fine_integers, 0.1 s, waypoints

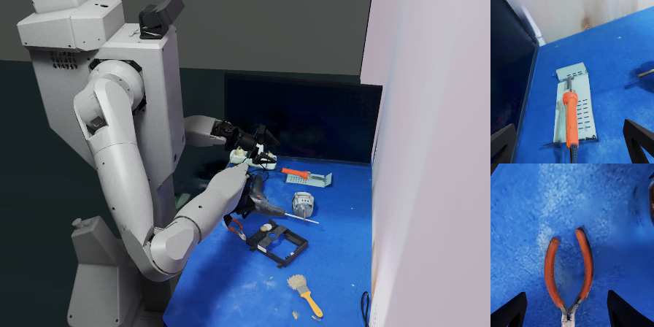R 328 -47 43, -11 13 -99, 80 60 -1, 67. L 448 252 137, 93 0 -36, -12 -94 -32, 89. Camera 495 -1290 1137, -9 82 -56, 99 11 0
32808,-4736,4263,-13337,-26656,-969,6695,44792,25170,13739,-24006,4239,-16422,8908

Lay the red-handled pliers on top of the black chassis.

32797,-4639,3863,-13377,-26692,-1066,6762,44792,25206,13755,-23995,4233,-16433,8908
